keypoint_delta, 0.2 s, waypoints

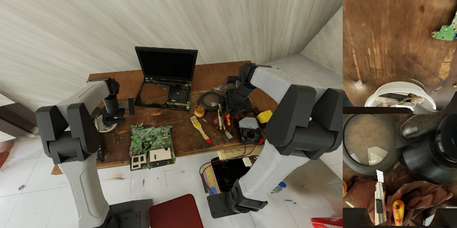R 305 517 355, 2 98 18, 100 -1 -7, 31. L -346 555 337, -20 98 -5, 25 0 -97, 58. Camera 587, 0 82 57, 100 1 0

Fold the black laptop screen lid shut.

R474456500507500510516492525 L505467498500500495500500504
